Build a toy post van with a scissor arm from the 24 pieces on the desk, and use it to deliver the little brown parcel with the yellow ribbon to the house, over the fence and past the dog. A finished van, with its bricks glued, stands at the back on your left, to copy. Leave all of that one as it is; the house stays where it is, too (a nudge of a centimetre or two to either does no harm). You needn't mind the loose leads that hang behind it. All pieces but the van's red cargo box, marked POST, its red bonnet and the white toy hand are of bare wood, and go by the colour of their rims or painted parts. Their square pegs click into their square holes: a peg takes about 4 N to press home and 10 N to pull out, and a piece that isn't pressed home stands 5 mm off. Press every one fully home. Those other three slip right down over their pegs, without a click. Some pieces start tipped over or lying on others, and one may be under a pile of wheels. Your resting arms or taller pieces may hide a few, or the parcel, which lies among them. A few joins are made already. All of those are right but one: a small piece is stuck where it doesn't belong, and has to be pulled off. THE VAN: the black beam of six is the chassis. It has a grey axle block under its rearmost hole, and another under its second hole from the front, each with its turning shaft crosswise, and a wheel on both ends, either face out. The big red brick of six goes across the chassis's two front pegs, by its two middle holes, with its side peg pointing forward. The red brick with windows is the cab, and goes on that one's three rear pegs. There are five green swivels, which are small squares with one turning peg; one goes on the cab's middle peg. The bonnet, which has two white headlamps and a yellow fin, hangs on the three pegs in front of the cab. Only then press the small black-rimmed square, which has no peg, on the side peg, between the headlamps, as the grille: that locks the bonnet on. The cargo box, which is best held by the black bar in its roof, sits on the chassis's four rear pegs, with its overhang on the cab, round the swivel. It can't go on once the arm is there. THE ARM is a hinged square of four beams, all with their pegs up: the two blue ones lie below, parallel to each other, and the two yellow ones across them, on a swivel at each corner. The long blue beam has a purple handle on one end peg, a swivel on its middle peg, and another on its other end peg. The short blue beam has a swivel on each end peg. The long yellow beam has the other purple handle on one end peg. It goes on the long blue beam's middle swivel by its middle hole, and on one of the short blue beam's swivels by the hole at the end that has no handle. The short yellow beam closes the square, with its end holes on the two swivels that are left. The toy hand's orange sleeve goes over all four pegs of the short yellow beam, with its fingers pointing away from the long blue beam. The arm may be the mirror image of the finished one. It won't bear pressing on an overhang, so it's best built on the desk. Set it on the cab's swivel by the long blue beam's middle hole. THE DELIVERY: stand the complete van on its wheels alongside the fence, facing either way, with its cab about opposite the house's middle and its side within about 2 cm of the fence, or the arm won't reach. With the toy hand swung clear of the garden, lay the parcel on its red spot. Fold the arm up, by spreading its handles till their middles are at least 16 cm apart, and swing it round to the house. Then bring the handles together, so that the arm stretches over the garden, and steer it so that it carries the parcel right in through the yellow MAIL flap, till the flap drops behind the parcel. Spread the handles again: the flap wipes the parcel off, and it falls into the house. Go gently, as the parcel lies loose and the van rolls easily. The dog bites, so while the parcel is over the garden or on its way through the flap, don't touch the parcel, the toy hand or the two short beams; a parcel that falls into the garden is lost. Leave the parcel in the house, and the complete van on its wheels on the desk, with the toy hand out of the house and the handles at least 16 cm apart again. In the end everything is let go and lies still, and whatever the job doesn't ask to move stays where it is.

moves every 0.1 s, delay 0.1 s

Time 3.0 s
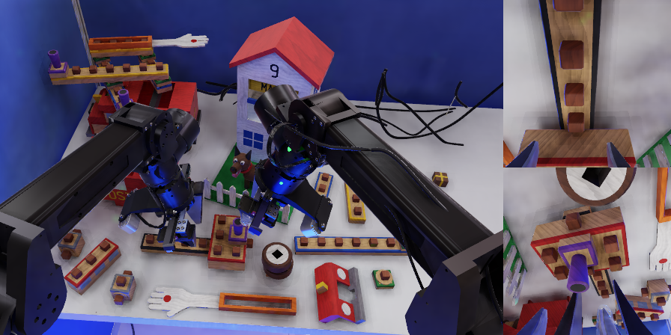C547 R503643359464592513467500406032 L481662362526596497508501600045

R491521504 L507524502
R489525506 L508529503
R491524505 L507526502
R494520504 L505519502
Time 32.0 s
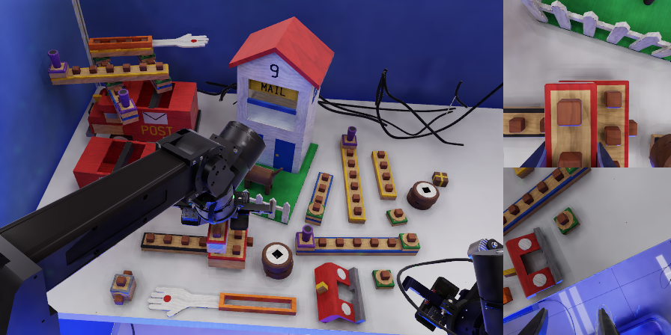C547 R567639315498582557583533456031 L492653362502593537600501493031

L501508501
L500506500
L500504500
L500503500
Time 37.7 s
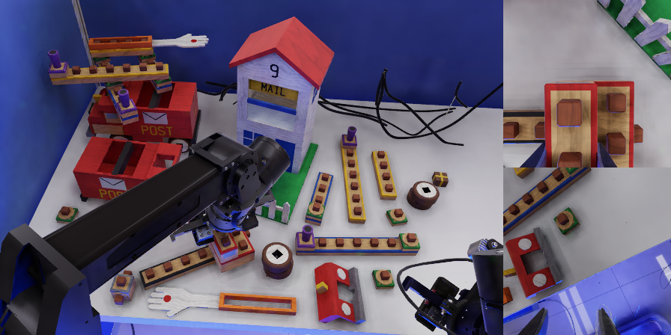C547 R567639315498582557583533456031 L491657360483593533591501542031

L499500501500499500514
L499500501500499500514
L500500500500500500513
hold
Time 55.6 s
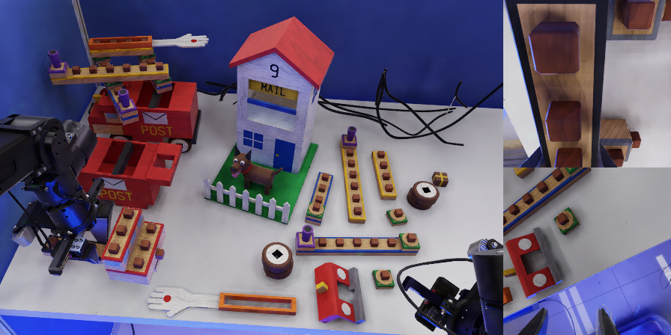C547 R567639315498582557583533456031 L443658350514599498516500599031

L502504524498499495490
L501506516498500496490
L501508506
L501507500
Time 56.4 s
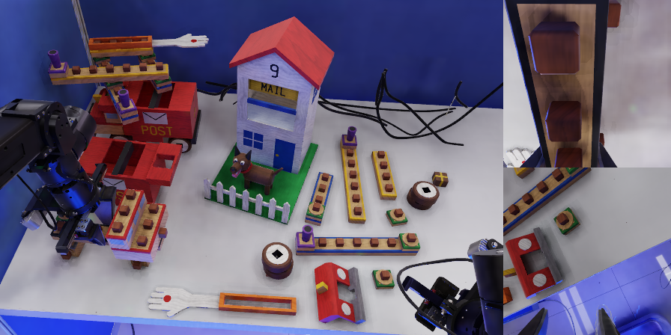C547 R567639315498582557583533456031 L443660359519598497514500599031

L501503499
L501503500
L501502499
hold
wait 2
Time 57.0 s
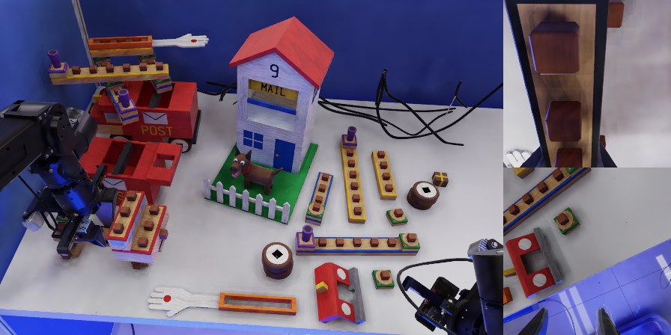C547 R567639315498582557583533456031 L443661358520598496515501599031

hold
L500502500
L500504500
L500504501
L500504502
L500503502
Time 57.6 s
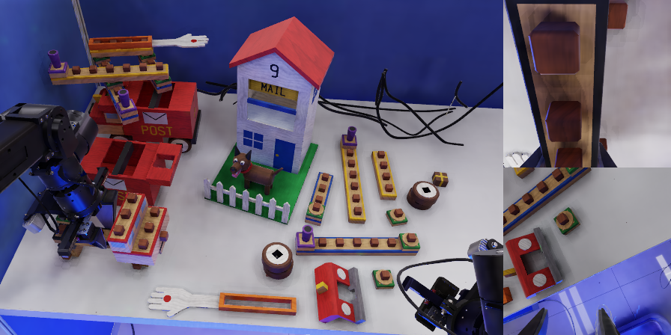C547 R567639315498582557583533456031 L443662358520598496515501599031

L500503501
L500502500
L500502499
hold
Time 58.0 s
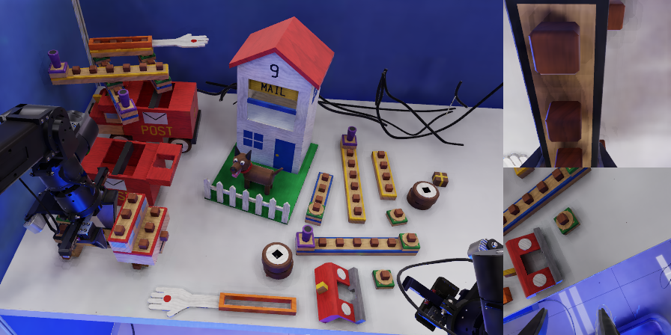C547 R567639315498582557583533456031 L443662359520598496515501599031

hold
hold
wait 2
L500500500501500501490
L500501500501500502490
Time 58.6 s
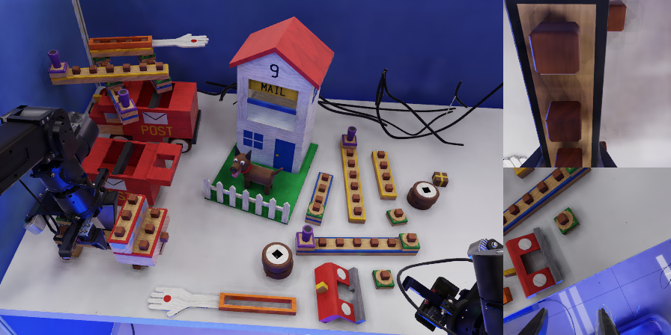C547 R567639315498582557583533456031 L443663358520598496515501599031

L500501501501500503490
L500501501501499504490
L499502501501499504490
L499502501501500505490
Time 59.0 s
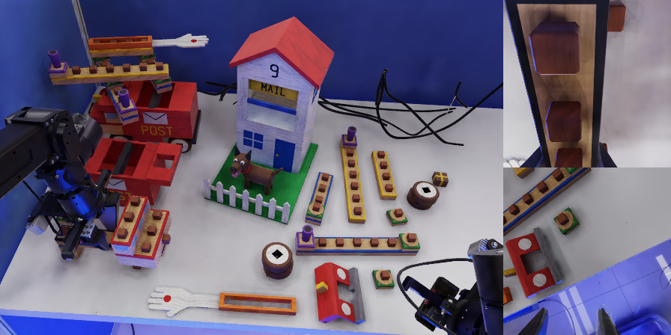C547 R567639315498582557583533456031 L444663358517598497515501599031

L499503501501500504490
L499503501
L499503501
L499503501
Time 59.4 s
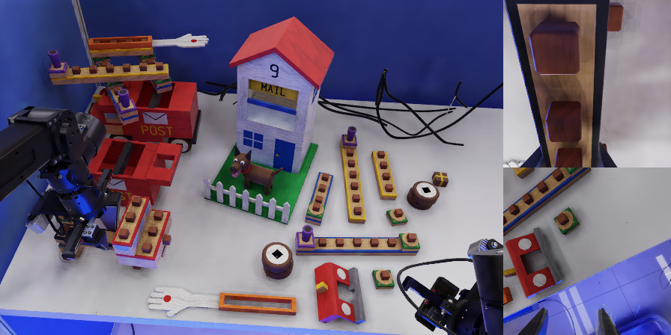C547 R567639315498582557583533456031 L444663358515599498515500599031

L499503501
hold
hold
hold
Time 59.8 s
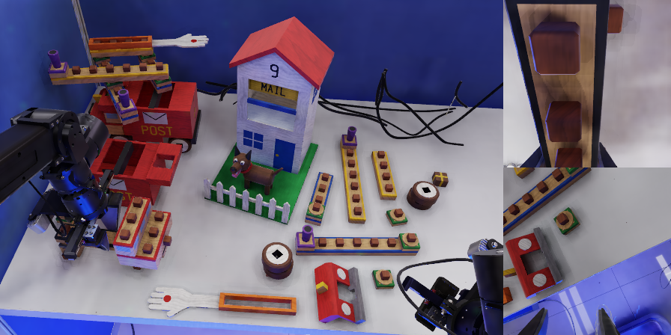C547 R567639315498582557583533456031 L444663359513599498515500599031

hold
L499505498498499500490
L498509496497500501490
L498512494496500501490
L497516492495500502490
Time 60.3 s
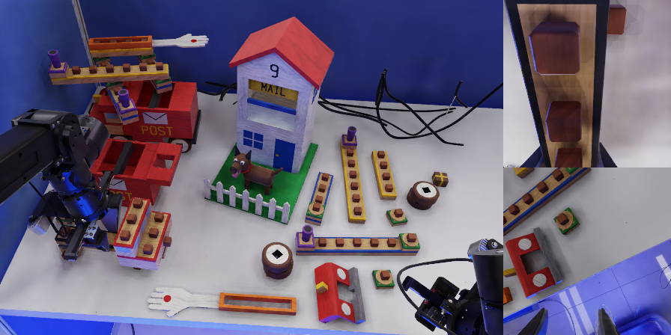C547 R567639315498582557583533456031 L444664358514599497514501599031

L496519490495500502490
L496522489494500503490
L497518489494500502490
L497517489494500502490
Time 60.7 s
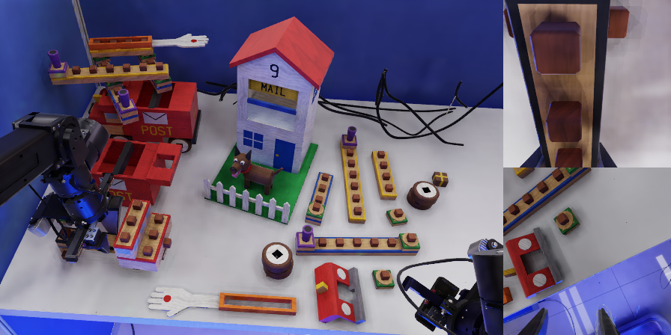C547 R567639315498582557583533456031 L444665358514599497514501599031

L497517489494500502490
L497517489494500502490
L497517489494500502490
L497517489494500502490
L497517489494500502490
L497517489494500502490
R493497506499493497500 L499510493496500501490
R487495512497485494500 L500502497498500500490
R469493527495466488500 L501493499499500500490
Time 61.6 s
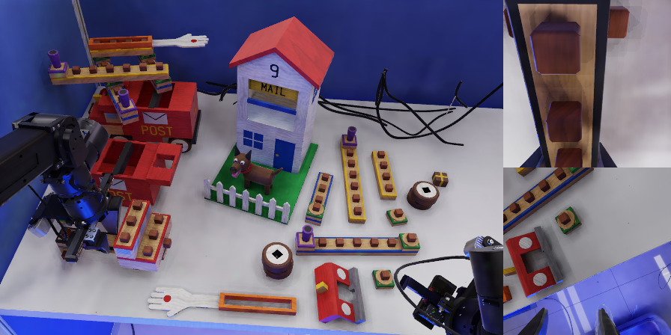C547 R566639317498583556586530459031 L444665358514599497514501599031

R455493538493450484500 L501484501500500500490
R444499543494440483517 L503473499502504499490
R441505543496437484518 L506464498503508497490
R439515539498437486527 L517463492507526491490
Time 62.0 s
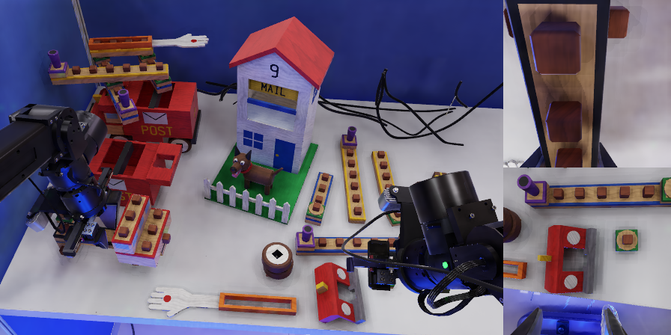C547 R549637332484589543598511514042 L444661359514599497516501599031

R439521536500438489518 L527465487510542485490
R444526528501444493510 L534469483515554481490
R449529523502451495500 L536471481519558480490
R465523513502468498500 L535470482525558480490
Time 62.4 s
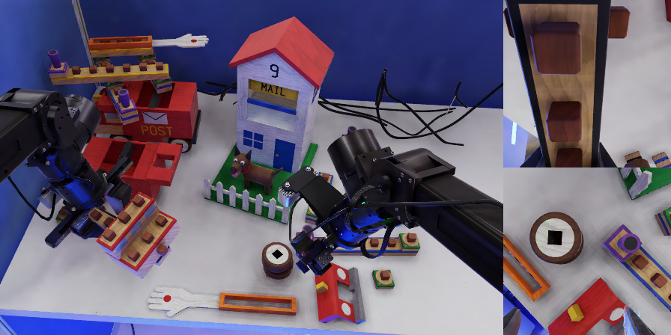C547 R528647347470592524565501576065 L452649354530595499559482579031

R479517505501482500500 L535469482529557480490
R491506502501493501500 L534469481532556480490
R494501501501497501500 L533468480535555479490
R496498499 L529470481534548481490
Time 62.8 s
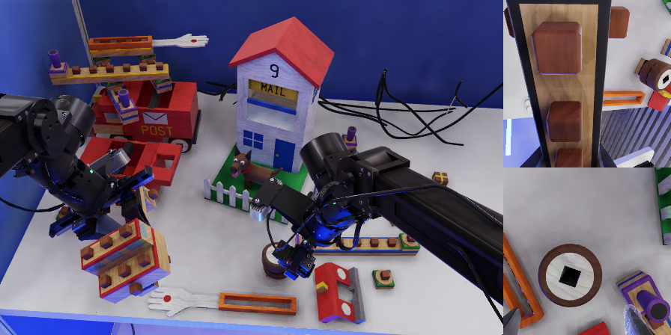C547 R521653349468593519547499588065 L463640347552586501585449514031

R497498499 L526471482532542482490
R497499499 L520477487525530486490
R497499499 L515482491518520489490
R498499499 L509488495510510493490
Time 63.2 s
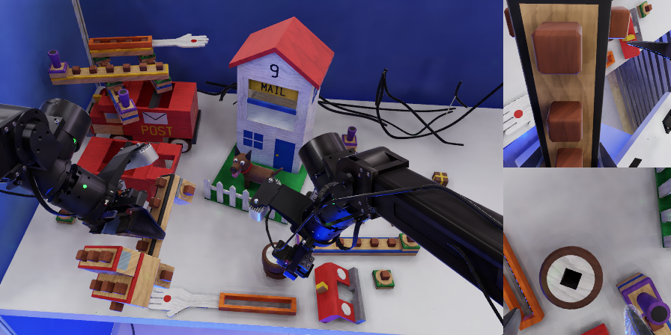C547 R521653349468593519547498588065 L470633341566575501569440459031

R498499499 L506491498505505495490
L505492499502503496490
L505492499501502496490
L505492499501502496490
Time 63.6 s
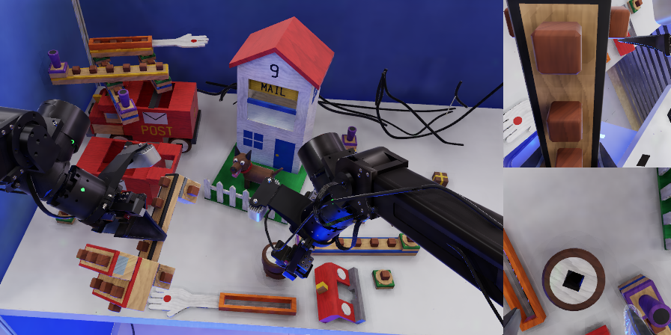C547 R520653349467592519546499589065 L471632340567574501565441452031

L505493499501502496490
L504494499501501497490
L502496499
L501497500
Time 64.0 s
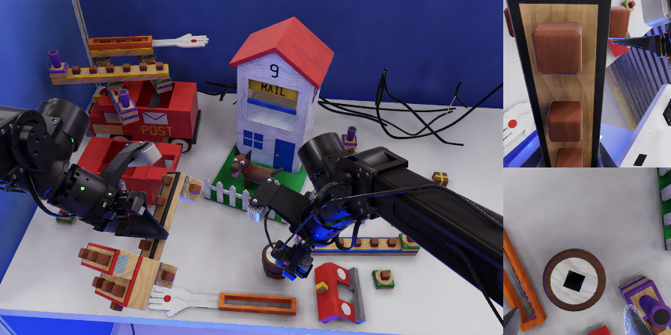C547 R520653349467592519546499589065 L472631340569572500563440451031

hold
hold
hold
R497507501
R494514503
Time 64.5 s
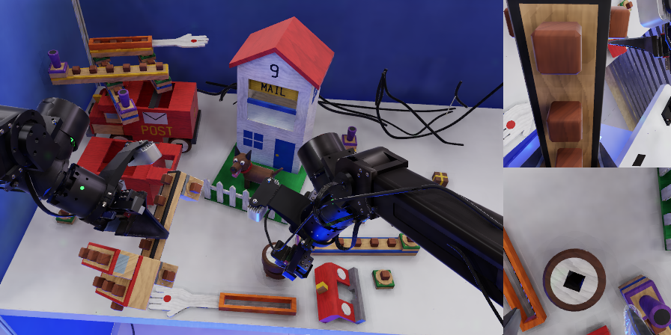C547 R520653349467592519546499589065 L472630340570572501563440451031

R491523505
R491528505
R493523505
R495516504
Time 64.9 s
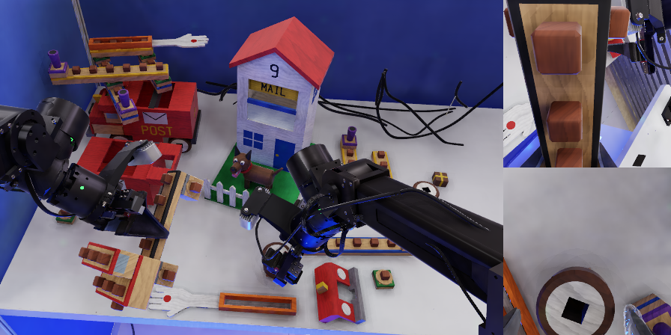C547 R517660350466592518545499589065 L472630340570572501563440451031

R498508503501501500460
R500505502500501500460
R501503501500501500460
R501503501500501500460
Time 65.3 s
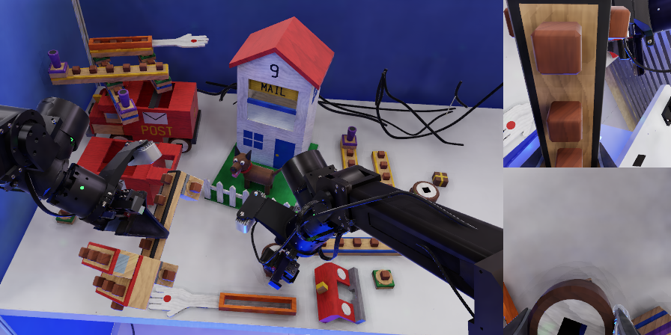C547 R515663351466592518545499589051 L472630340570572501563440451031

R501503501500501500460
R501503501500501500460
R502503501
R502503501
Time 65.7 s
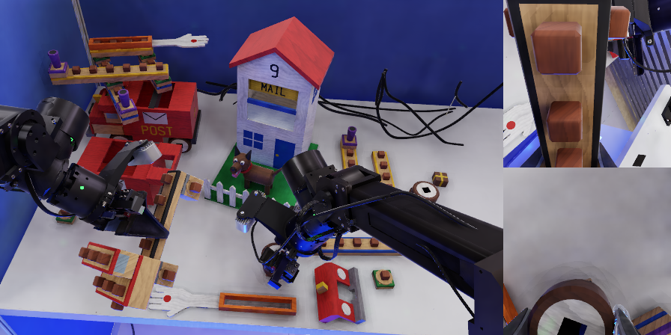C547 R515663351465592518545499589051 L472630340570572501563440451031

R501503500
R501503501
R501503501
R501503500
R502503500
R502503501
R501494500
R501486500
R495472503504495503490
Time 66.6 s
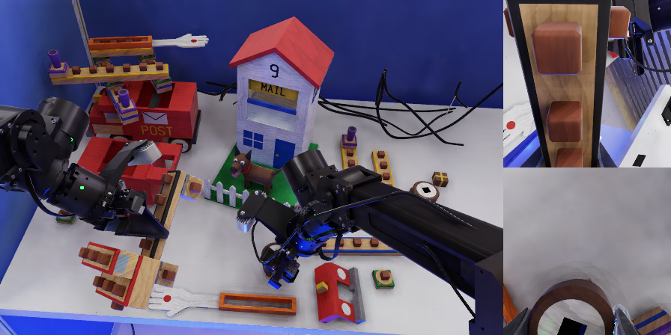C547 R515662351465592518546499589051 L472630340570572501563440451031

R488461506508490507490
R473449511521478516490
R463443514531469523490
R460438512540464525490
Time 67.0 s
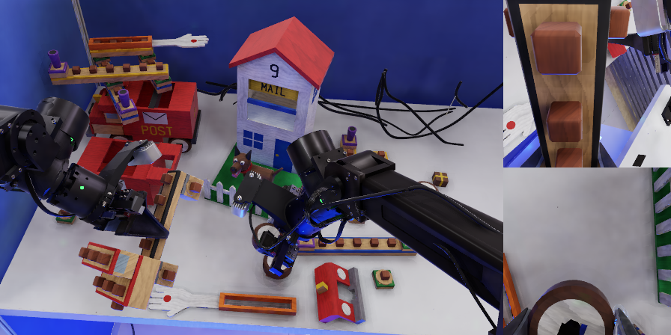C547 R509649354450583525531490595051 L472630340570572501563440451031

R463435508544463524490
R471440502543468519490
R477446497539473516490
R485467498526484510490
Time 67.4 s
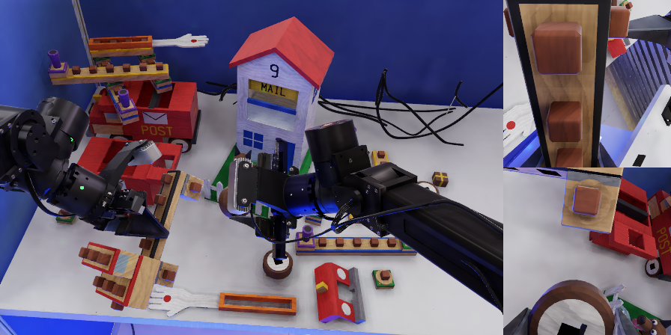C547 R497630356419551530500449586051 L472630340570572501563440451031

R489482501515491506490
R494492502507496502490
R496496500503498501490
R498496499
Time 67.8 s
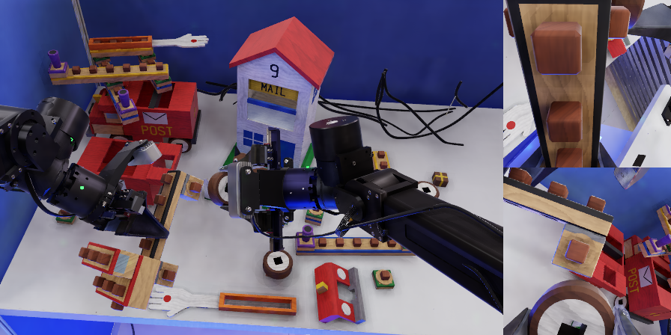C547 R494625356413540529495435576051 L472630340570572501563440451031

R498495499
R499495500
R499495500
R499496499
R499496500
R499497500
R500497500
hold
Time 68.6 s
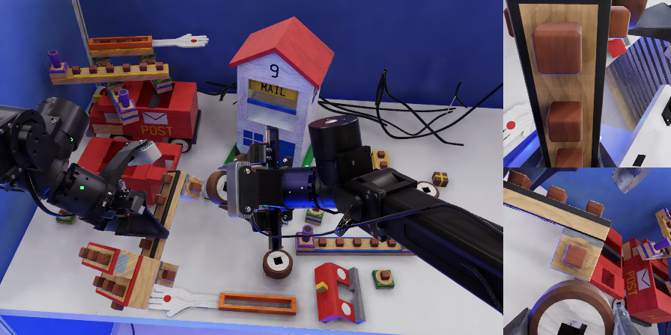C547 R493624356413539529495434575051 L472630340570572501563440451031

hold
R499494495
R497488490501499501490
R489486487
R482488486
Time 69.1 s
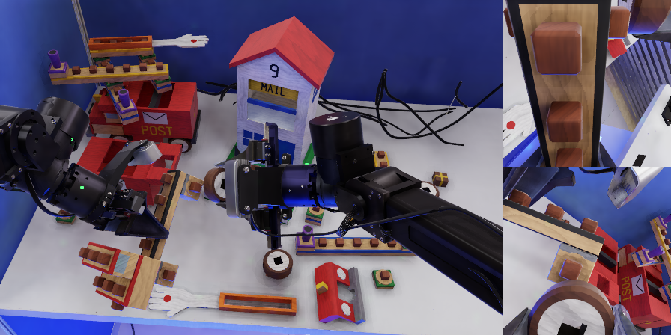C547 R492620354412537528495432574051 L472630340570572501563440451031

R484495492
R490498498
R498502502
R501504503
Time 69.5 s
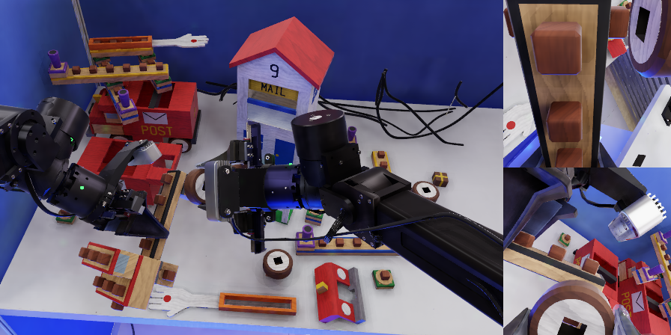C547 R486616351411537527494432573051 L472630340570572501563440451031

R501504502
R501504503
R501504502
R501504502
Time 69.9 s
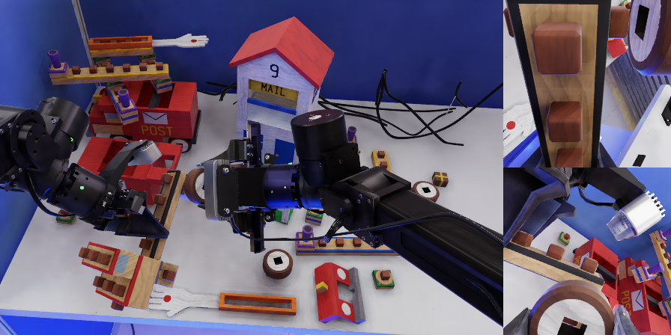C547 R486617351411537528495433574051 L472630340570572501563440451031

R500504501
R500503501
hold
hold
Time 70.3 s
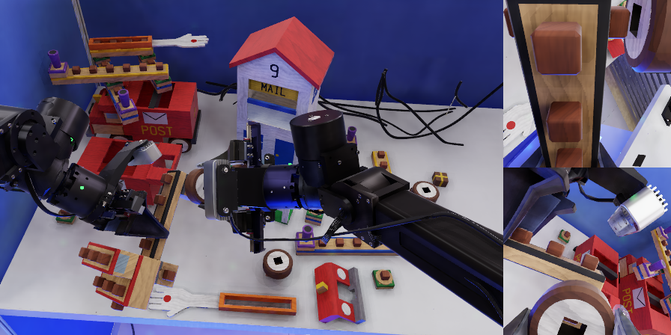C547 R487617351412538528495433574051 L472630340570572501563440451031

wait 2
R499501500
R499502501
R498503502
R496503502
R496501502
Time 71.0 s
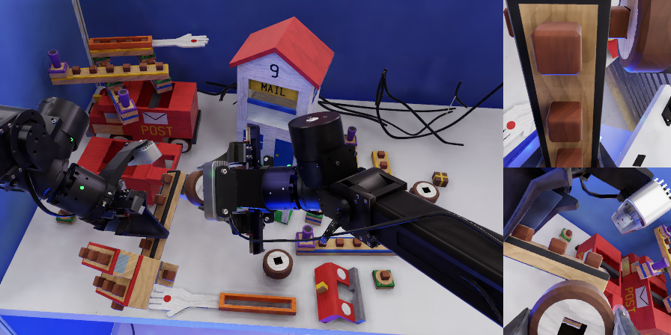C547 R486619352412538528495434575051 L472630340570572501563440451031

R496501502
R497501501 L502500499
R498500501 L502500499
L503499499
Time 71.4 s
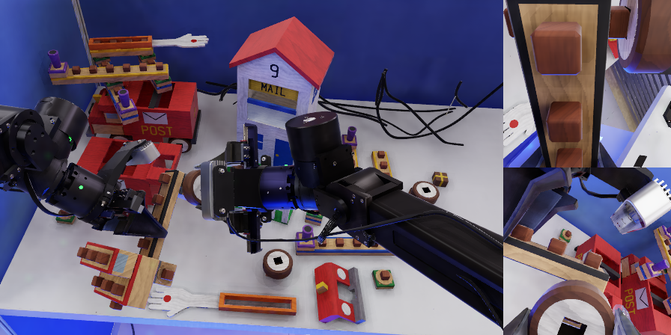C547 R485619352412538528495434575051 L472630340569572501564440451031

L503499498
L502500498
hold
hold
hold
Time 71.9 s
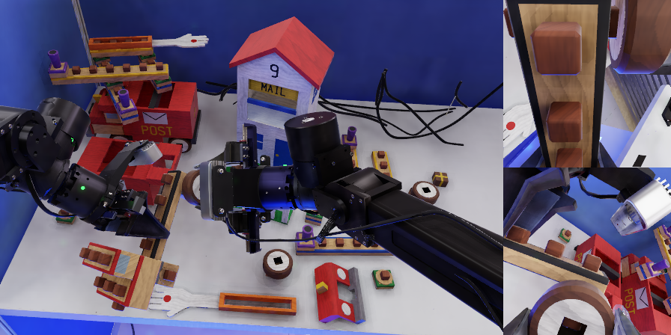C547 R485619352412538528495434575051 L472630340570572501563440451031

R499502501 L501498499500501498490
R499505502500500499490 L504495499500502497490
R499507503 L506493498501503495490
R499509503499501498490 L509491496501504494490
R500509503 L509491496501504494490
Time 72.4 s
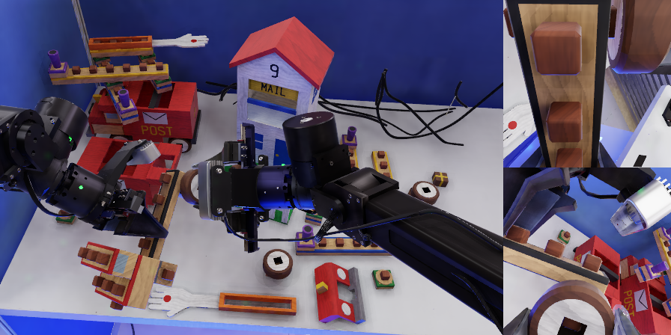C547 R484619353412538528495433574051 L472630340570572501563440451031

R501508502499502498490 L510491496501503494490
R502507502499502498490 L510492496500503494490
R502507502499502498490 L510492496500503494490
R502507502 L509491496500503494490
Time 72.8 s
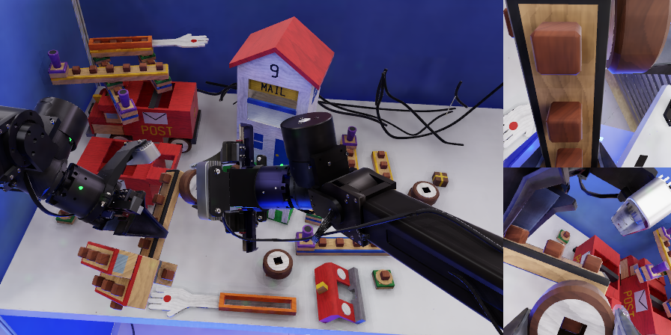C547 R484620353412538528495433574051 L472630340570572501563440450031

R502507502 L509491496500503494490
R502507501 L508492496500503495490
R502506501 L508493497500503495490
R502502499499500499490 L504497498499501498490
R502498498500500500490 L500502500499499501490
R502499499
hold
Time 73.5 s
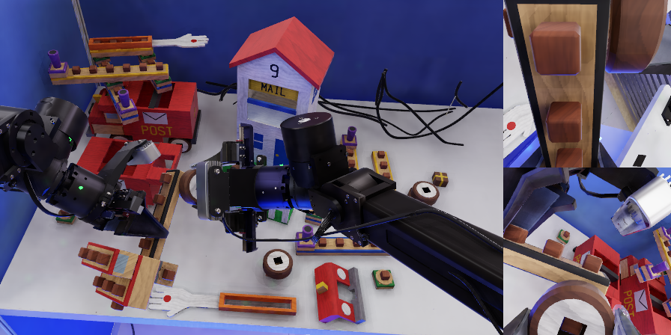C547 R484620353412538528495433574051 L472630340570571501562440450031

hold
hold
hold
hold
L498502500
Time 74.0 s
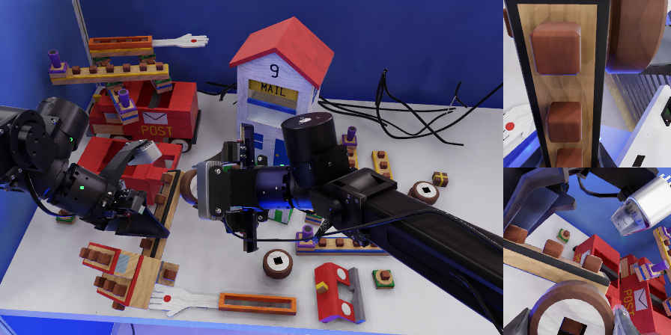C547 R484620353412538529495433574051 L472630340570571501562439451031

L498501500
L498501501
L498501501
L498501500
hold
L499501501
L499501501
L499501500
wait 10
R500500500500499500515
R500500500500499500515
R499500499500499500513
L498501501
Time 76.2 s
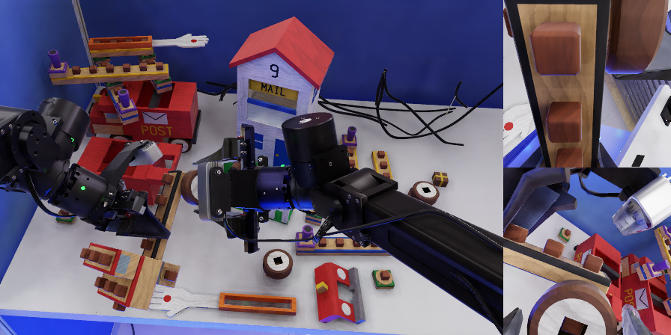C547 R485620353412538529495433574064 L473630340570571501562439451031

L498501501
L498501501
hold
R506498498
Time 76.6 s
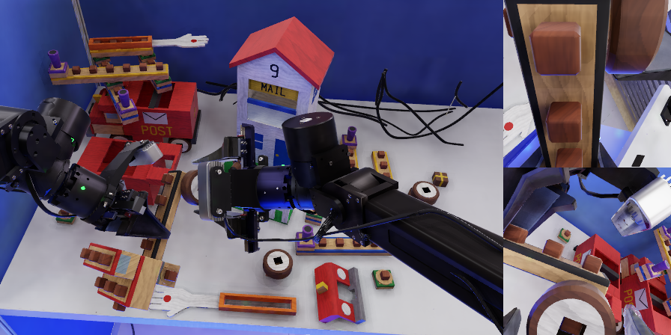C547 R485619353412538528495433574065 L473630340570571501562439451031

R513495496
R522493496499502500500
R527492498498503500500
R532502513491510498500
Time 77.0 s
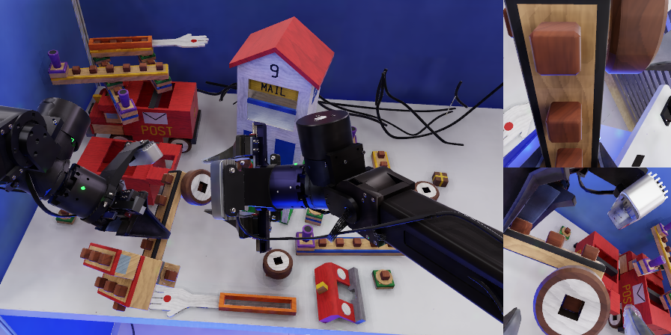C547 R490617352412538529496433574065 L473630340570571501562439451031

R536512528484517497500
R544520540479525496500
R550526544476529496500
R554528542476531497500
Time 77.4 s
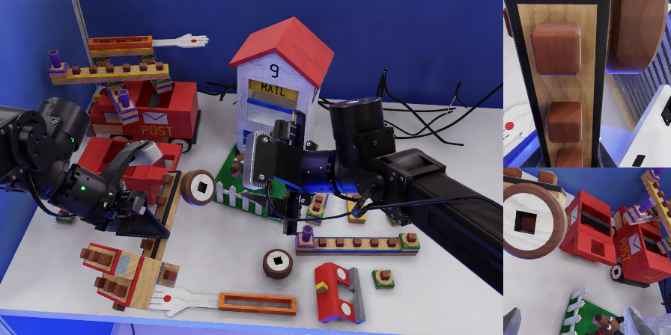C547 R504621363421547540511448585065 L473630340570572501563440451031

R556528539476531498500
R558527534477532499500
R560527530478532499500
R563527525479532499500
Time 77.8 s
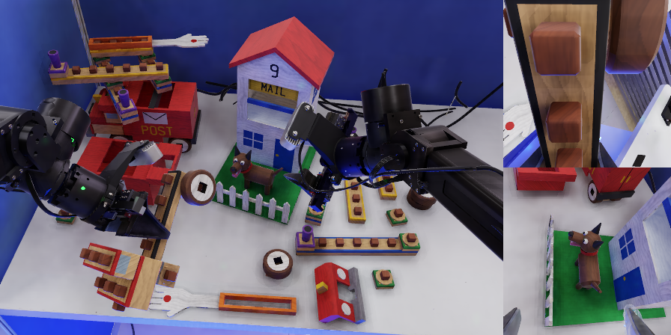C547 R525630378441562551544471585065 L473630340570572501563440451031

R564527522479533499500
R566527517480534499500
R567526513481534500500
R568526508482534500500
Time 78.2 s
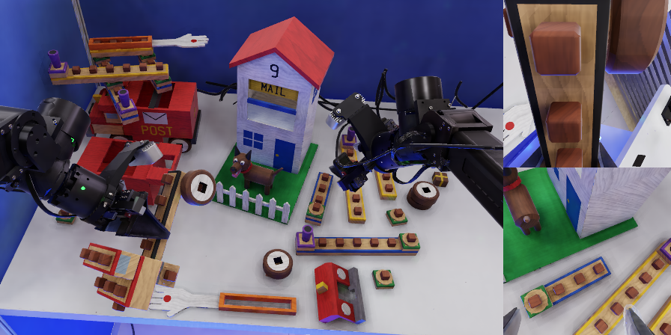C547 R549639386463576554575490565065 L473630340570572501563440451031

R569526504483534499500
R569525499483534499500
R569525495484534499500
R561523492486531499500
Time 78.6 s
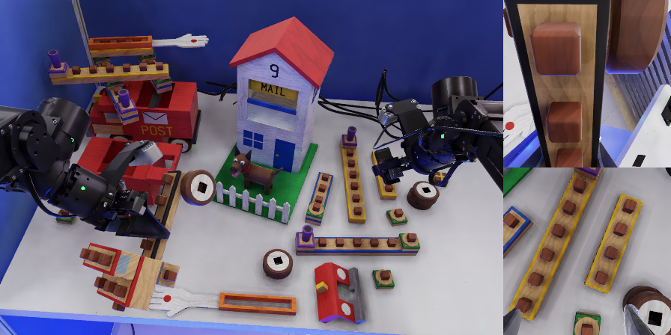C547 R575648389486586548595499530065 L473630340570572501563440451031

R553521490488527498500
R532517494492517499500
R516515498496509499500
R505509500498504499500
